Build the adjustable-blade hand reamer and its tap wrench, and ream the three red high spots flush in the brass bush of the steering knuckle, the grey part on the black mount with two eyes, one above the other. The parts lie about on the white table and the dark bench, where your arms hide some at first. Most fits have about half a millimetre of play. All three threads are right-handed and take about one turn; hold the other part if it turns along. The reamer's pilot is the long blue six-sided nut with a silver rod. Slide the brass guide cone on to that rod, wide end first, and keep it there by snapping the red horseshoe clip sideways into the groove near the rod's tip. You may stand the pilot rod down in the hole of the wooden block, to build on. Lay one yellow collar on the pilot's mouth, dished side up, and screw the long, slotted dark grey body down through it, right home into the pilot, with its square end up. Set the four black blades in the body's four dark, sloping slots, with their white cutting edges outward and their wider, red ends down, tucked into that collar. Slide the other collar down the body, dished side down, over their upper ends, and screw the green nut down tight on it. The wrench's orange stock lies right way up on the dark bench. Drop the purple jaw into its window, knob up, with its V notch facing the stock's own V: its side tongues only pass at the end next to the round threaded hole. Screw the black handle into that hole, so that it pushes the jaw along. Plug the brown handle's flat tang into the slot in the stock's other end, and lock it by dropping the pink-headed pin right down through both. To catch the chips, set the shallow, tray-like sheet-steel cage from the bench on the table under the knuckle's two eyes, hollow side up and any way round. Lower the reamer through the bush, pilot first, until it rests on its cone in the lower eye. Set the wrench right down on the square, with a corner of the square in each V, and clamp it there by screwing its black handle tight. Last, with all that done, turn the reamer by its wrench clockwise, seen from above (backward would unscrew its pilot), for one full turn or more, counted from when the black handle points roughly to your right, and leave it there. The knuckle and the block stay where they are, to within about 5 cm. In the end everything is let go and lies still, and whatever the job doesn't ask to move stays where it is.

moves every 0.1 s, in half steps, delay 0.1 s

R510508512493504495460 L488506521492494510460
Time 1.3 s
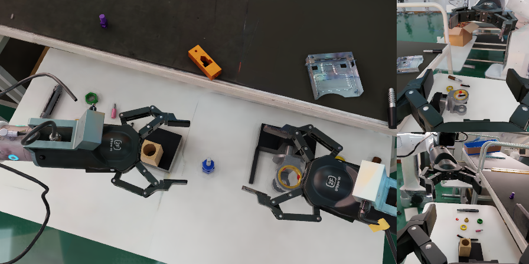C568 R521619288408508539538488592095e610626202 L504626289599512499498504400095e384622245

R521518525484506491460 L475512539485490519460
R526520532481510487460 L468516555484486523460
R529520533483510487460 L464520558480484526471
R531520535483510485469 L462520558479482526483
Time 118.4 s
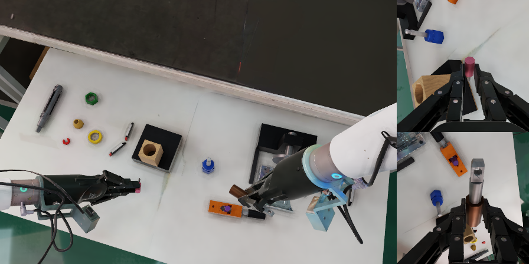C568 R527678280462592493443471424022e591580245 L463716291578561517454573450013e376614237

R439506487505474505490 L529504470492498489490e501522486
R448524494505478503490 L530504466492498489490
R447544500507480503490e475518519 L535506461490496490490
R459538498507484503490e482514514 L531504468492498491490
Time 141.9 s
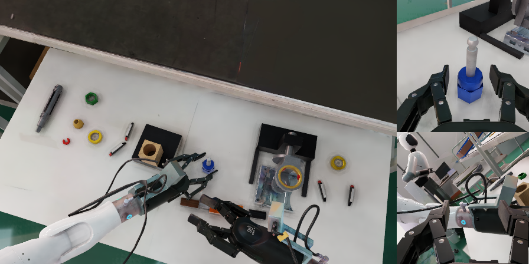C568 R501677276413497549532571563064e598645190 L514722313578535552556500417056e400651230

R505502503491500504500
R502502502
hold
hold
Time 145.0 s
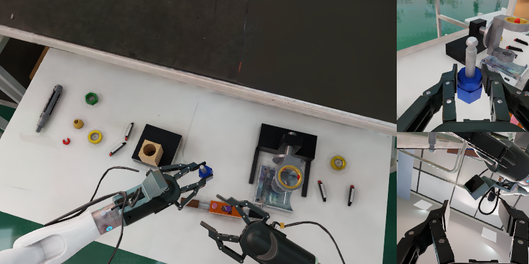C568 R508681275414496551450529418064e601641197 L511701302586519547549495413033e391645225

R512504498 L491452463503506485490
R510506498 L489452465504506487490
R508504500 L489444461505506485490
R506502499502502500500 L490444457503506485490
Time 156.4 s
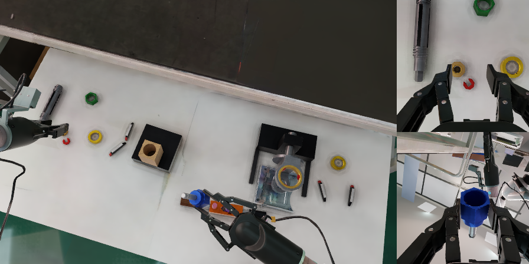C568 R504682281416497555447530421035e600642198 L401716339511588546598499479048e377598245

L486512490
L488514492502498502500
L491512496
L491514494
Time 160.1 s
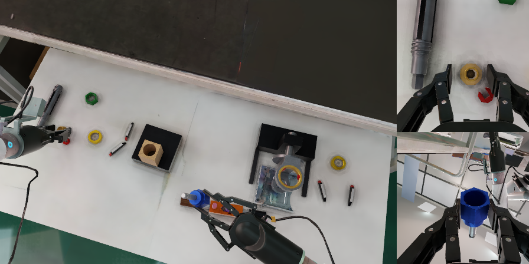C568 R504682281416497555447530421035e600642198 L397732342508587549598501483043e380606248

L500502498500498500463
L499502496500500500471
L499502496498504502471
L499504496498500500471
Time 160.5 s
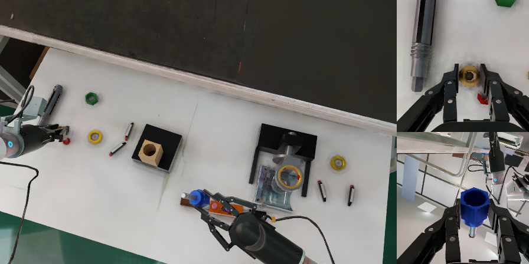C568 R504682281416497555447530421035e600642198 L397731343508587549598501482030e380606248

hold
hold
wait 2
L504482497
L507464497498500498490
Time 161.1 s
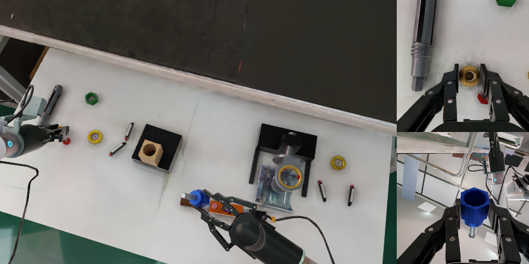C568 R504682281416497555447530421035e600642198 L397731342508587549598500483030e380606248

L523444504497504494490
L540436507496506489490
L540448507496506489490
L537450503496504491490
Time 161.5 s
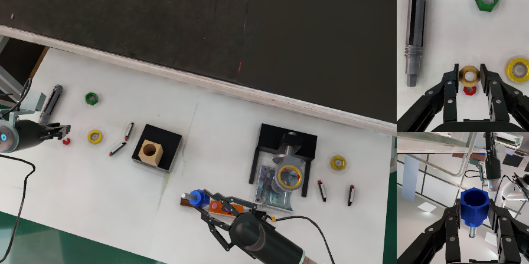C568 R504682281416497555447530421035e600642198 L403723340514589544598496479030e379602248

L547446501494506491490
L556438504494508489490
L540456507497504493490
L538458505497504494490
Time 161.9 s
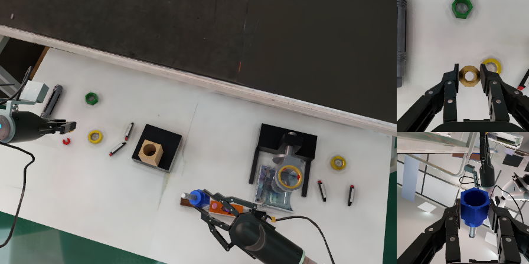C568 R504682281416497555447530421035e600642198 L411713339520590539596489476030e380598250

L547448499495506493490
L556438504495508493490
L540456507499506494490
L540458505499504494490
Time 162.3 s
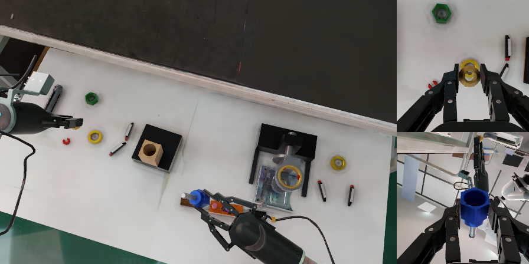C568 R504682281416497555447530421035e600642198 L419705338525590534595484472030e382595253

L544448498495504495490
L553440502497506494490
L553442502497508494490
L555442500497508494490
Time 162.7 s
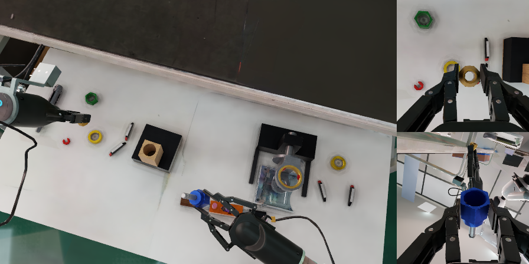C568 R504682281416497555447530421035e600642198 L428696337529591530593480470030e384591256

L560438503497506494490
L539456503
R485498519496502503490 L539456503500504498490
R473494538493502507490 L546450497497506496490
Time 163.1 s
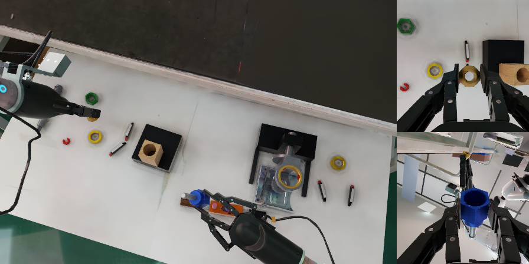C568 R503682282416497555447530421035e599642198 L437687336532591526592477468030e388587259

R468488545493502507490 L553442502499508496490
R468490545495504507490 L553442500499506496490
R466492545493504507490 L557440499499506496490
R464492547491504508490 L557438499499506496490
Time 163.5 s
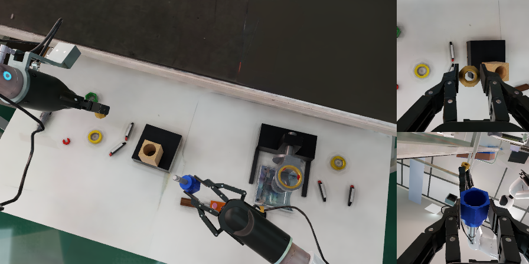C568 R497681290418496557444523421035e596644202 L446677334534591522590475464030e393582263

R476490535495504505490 L539456503
R474490535495504507490 L539456501502504498490
R468492547491504508490 L546448497500504498490
R461488554489504508490 L559438499502506498490
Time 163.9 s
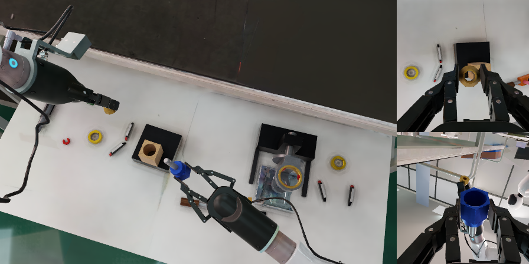C568 R491680298420495560441516421035e593646206 L454669333536591520589474463030e397578265

R474488537493504505490 L541456500
R471490538493504507490 L538458499502504498490
R463492552489506508490 L546450497502504498490
R458486557487506508490 L555442500504506497490
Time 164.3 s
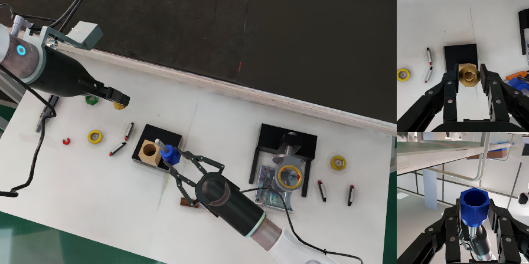C568 R485679307422496562437508422035e589648210 L462661332536591519588473460030e402573267

R463484550489506508490 L541454500504504497490e524462499
R471490540491506508490 L526468499e516468497
R475492531493504505490 L521476502
R478494524495502505490 L521480502502504498490
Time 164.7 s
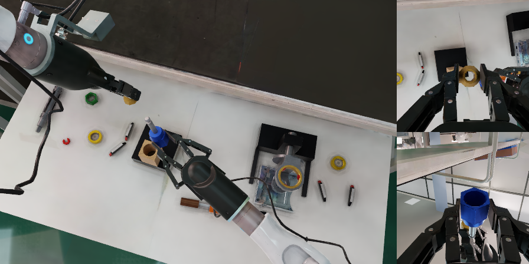C568 R479677316425497566434499425035e584650214 L469654332537591519587473459030e406567268

R484492521495502505490 L516482501
R490496514 L511486502
R494494511 L509488502e503482493
R492496514496502501490 L507490503e503482493
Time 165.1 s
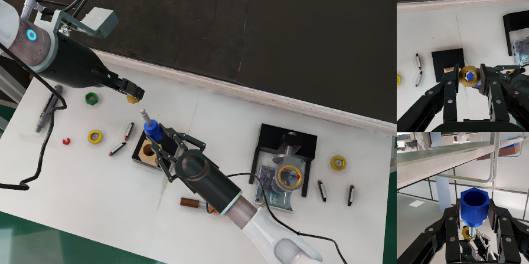C568 R476676320426497567433495426035e581650216 L470652331538591519586473457030e408566268

R492498514 L507490505
R490496512496502503490 L507490505
R490496514 L507490505
R492496510 L503496504
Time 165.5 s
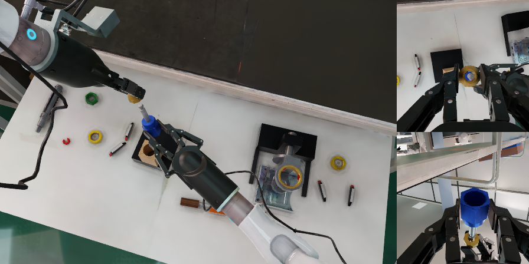C568 R474676322427498568432493427035e580650217 L471651332539590519586472457030e408564268

R497498507
R501500504
hold
hold
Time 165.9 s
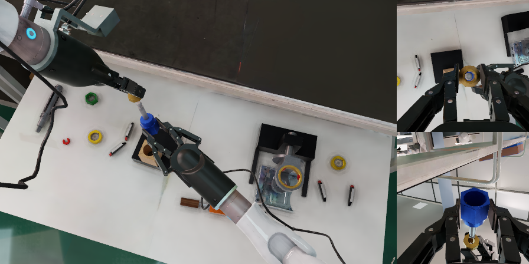C568 R474676323427498568432492427035e579650218 L471651332539590519586472457030e408564267

hold
L500504498
L501510496
L501514494499500496490
L499512496
L500510498
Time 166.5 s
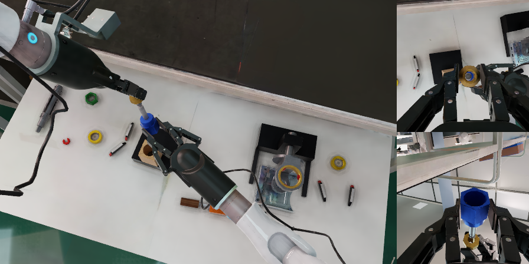C568 R474675323427498568432492427035e579650218 L472653331540590519585471457030e407565267

L504508497
L502506498
Le499492496
Le501492496
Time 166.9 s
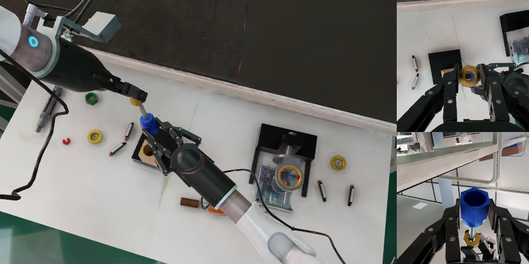C568 R474675323427498568432492427035e579650218 L472654331540590519585471456030e406565267

hold
hold
L498502498
hold
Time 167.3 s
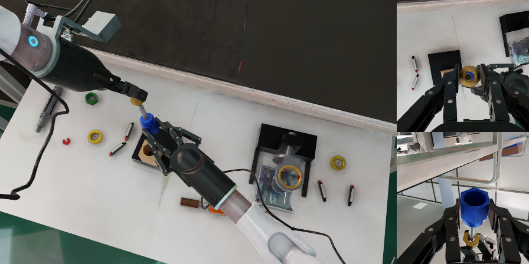C568 R474675323427498568432492427035e579650218 L472653331541589519585471456030e406565266

hold
hold
hold
hold
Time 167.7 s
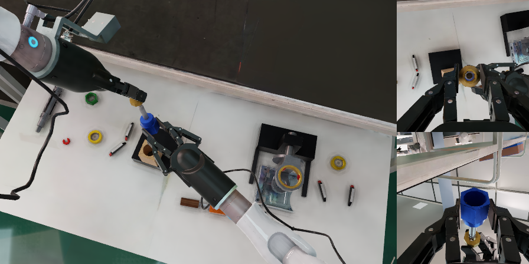C568 R474675323427498568432492427035e579650218 L472654331540590519585471457030e406565267

L498498502
L499498504498502502490
Le520494508
L502504498
L500504498
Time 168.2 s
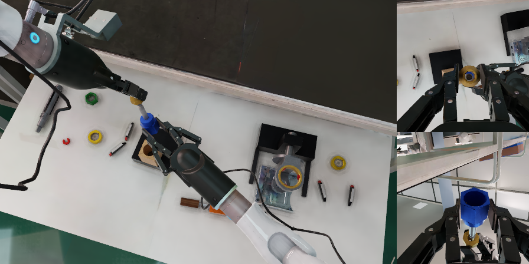C568 R474675323427498568432492427035e579650218 L472654331540590518585471456030e408564267

hold
L500502500
L500504500
L500506500
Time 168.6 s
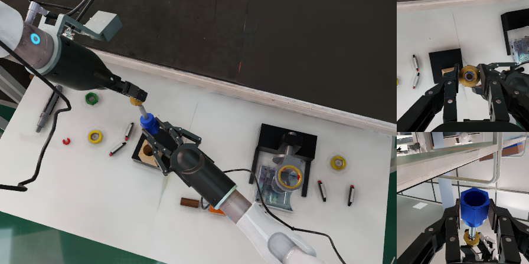C568 R474675323427498568432492427035e579650218 L472654331540590518585471456030e408564267

L500506498
L500504498
L500504498e504490497
L500506500e504490497
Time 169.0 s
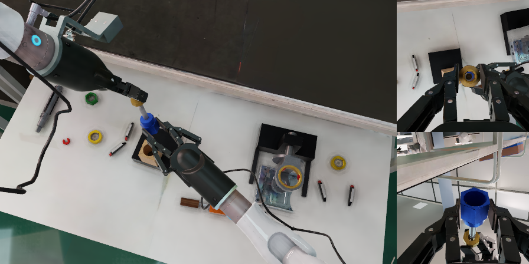C568 R474675323427498568432492427035e579650218 L472655331540590518585471456030e408564267

hold
hold
hold
hold
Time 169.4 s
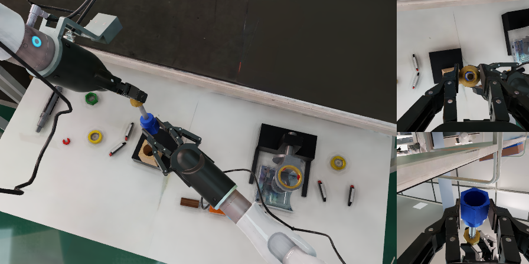C568 R474675323427498568432492427035e579650218 L472655331540590518585471456030e408563267

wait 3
L502504498
L502508498
L500512498
L499514496
L501516496
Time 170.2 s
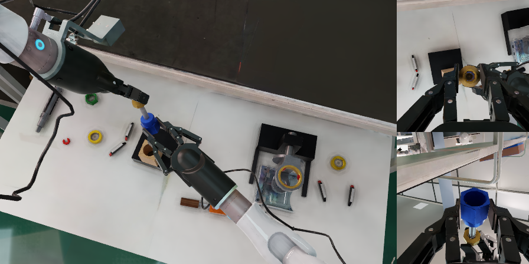C568 R474676323427498568432492427035e579650218 L473656330540590518585472456030e407563267

L499514496
L501518496
L501520496
L499514496
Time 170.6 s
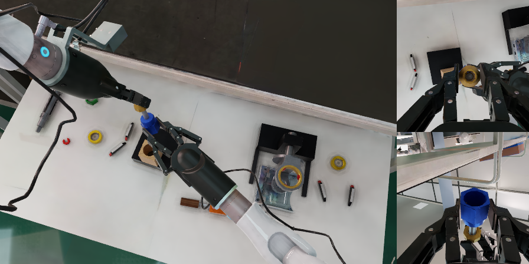C568 R474676323427498568432492427035e579650218 L473659330540590518585472456030e406564266

L500510498
L500512498
L501516496
L500510498
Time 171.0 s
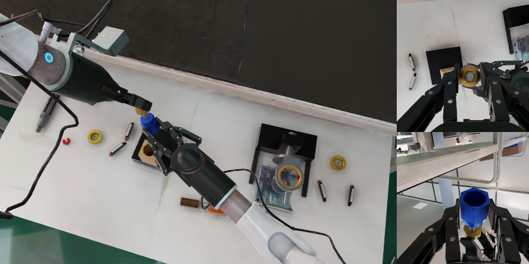C568 R474675323427498568432492427035e579650218 L474662329540590518585472456030e405565266

L500510498
L500514498
L500512498
L498504500
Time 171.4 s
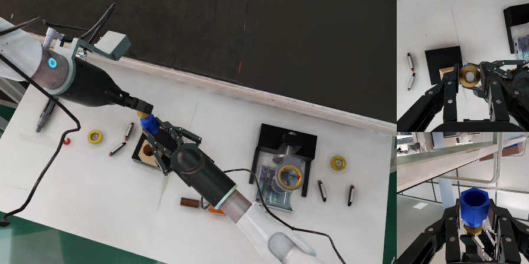C568 R474675323427498568432492427035e579650218 L474664328540590518585472455030e404566266

hold
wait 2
L498502500498498500516
L498502500498498500516
L500502500500500500514
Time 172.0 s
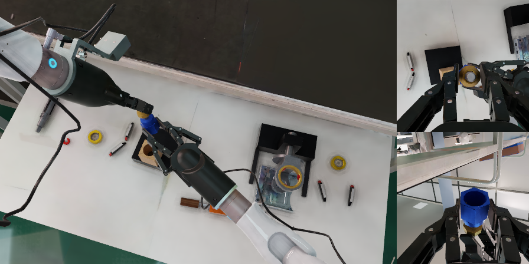C568 R474675323427498568432492427035e579650218 L474664328540590518585471456035e404566266

hold
hold
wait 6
L494484501
L490468502
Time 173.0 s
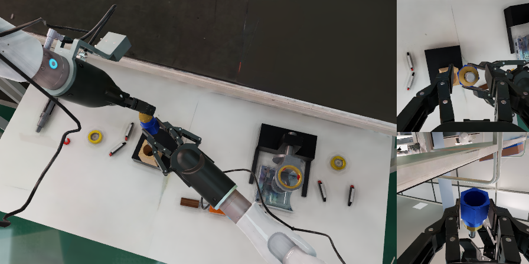C568 R474676323427498568432492427035e579650218 L473664328539590518585471456044e404566266

L488452500
L488446500
L478448500500498500500
L471450499500496500500
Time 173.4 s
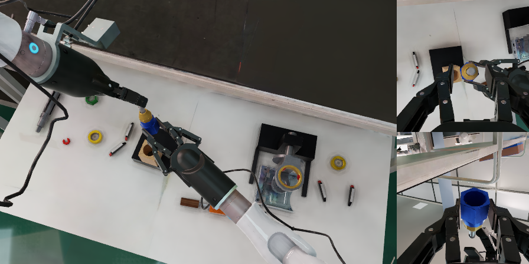C568 R474676323427498568432492427035e579650218 L470655329539590518586471457044e405562265

L453462499499488504500
L438472497499482506500
L438480497499484506500
L443510499495482507500
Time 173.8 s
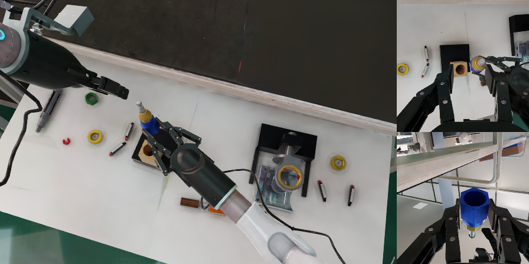C568 R474676323427498568432492427035e579650218 L460647330535591522590473465044e403558262

L443536499494480509500
L455536498495486507500
L463542499495488505495
L461554499493484507495e503502504
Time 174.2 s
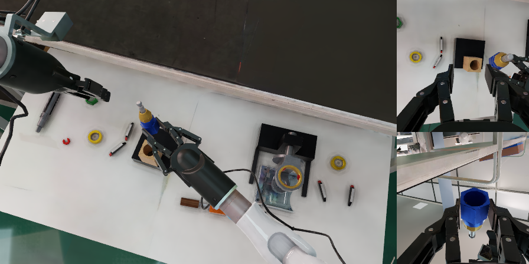C568 R474676323427498568432492427035e579650218 L450653330528593522595477478044e401559260

L457560496491484508500e505502505
L463554499493486507500
L463558499493484507500
L459560498493486507500
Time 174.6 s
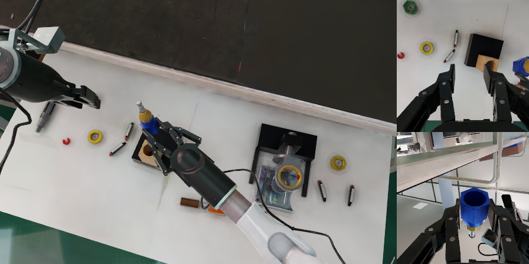C568 R474676323427498568432492427035e579650218 L442665330521596520598481491040e401560261

L471540497495490505500
L469542498497488505500
L464552503497486507500
L457560496495486507500
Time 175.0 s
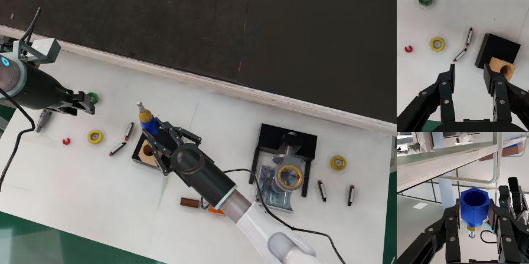C568 R474676323427498568432492427035e579650218 L435674330515597519599485501040e401563263

L459556498497486507500
L459558498497486507500
L461558497497488507500
L459558498499488506500
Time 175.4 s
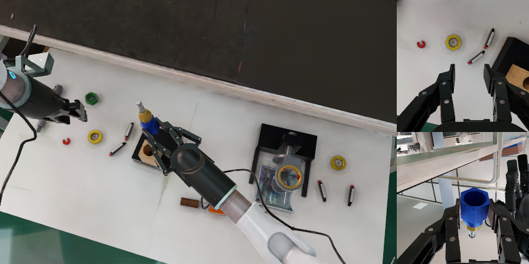C568 R474676323427498568432492427035e579650218 L426686330508598518599489512040e400568264

L457560498501486508500
L457562498500486508500
L473540497499492504500e495526505
L471540499501492504500e490526502
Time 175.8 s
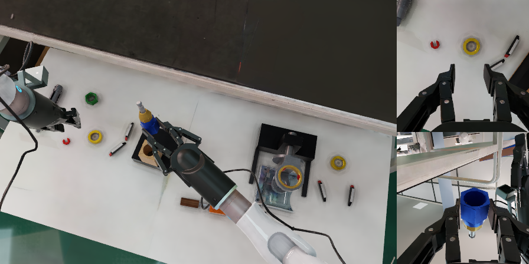C568 R474676323427498568432492427035e579650218 L418698330502598518597494522040e399572265

L464550501503490506500
L458560494501488506500
L463554497503490506500
L467546498503492506500
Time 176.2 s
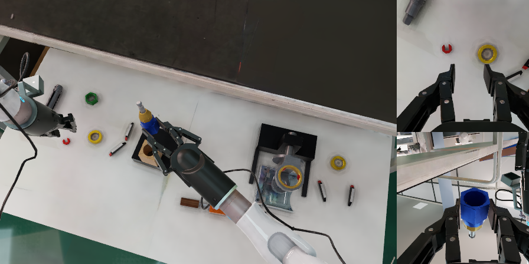C568 R474676323427498568432492427035e579650218 L410708331497598520595497530040e398578266

L473538497503494506500
L479530498503494504500
L483526497500496502500
L486520499500496502500
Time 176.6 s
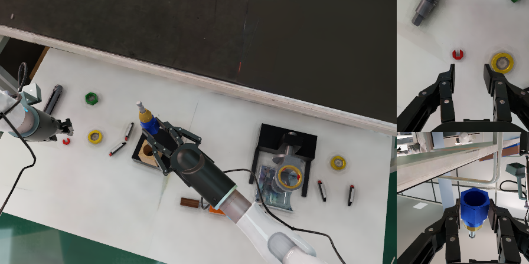C568 R474676323427498568432492427035e579650218 L405715331493597522594499535040e398581266

L488516500
L492514500500498502500
L491512498
L492512500502500502500
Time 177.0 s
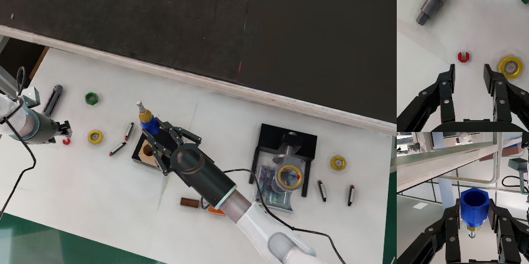C568 R474676323427498568432492427035e579650218 L403719330491597522593500537040e398583267

L490512500502498502500
L491512496
L495506497
hold
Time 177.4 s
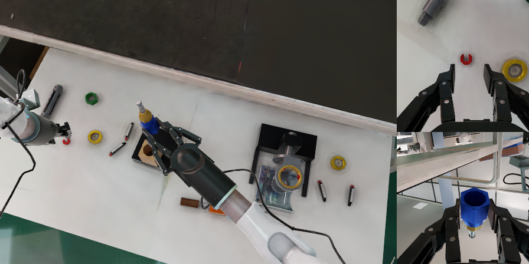C568 R474676323427498568432492427035e579650218 L402721331491597523592500538040e398584267

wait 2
L496512503
L495526505
L499534504
L501532508
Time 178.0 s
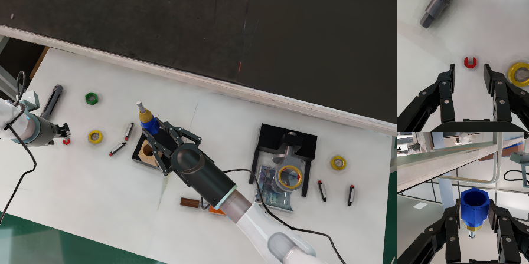C568 R474676323427498568432492427035e579650218 L400724331490597523593501538040e398586267

L501524506
L503518504
L503516504
L503516506
